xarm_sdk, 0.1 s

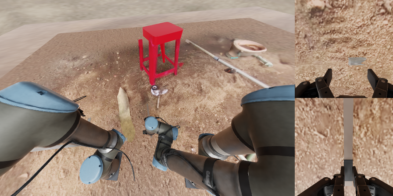R 235 10 12, 3 0 -100, 17 -99 1, 18. L 294 626 84, 0 0 -100, 98 22 0, 77. Camera 87 5 794, 55 6 -83, 6 -100 -3
right.set_servo_cartesian([234.6, 10.0, 12.0, 179.6, -1.5, 9.9])
right.set_gripper_position(179)
left.set_servo_cartesian([293.8, 625.6, 83.9, -179.8, -0.1, 102.5])
left.set_gripper_position(749)

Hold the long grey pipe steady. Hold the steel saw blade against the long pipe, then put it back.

right.set_servo_cartesian([234.6, 9.8, 11.6, 179.6, -1.6, 10.0])
right.set_gripper_position(0)
left.set_servo_cartesian([315.9, 625.8, 80.0, -179.7, 0.2, 102.9])
left.set_gripper_position(753)
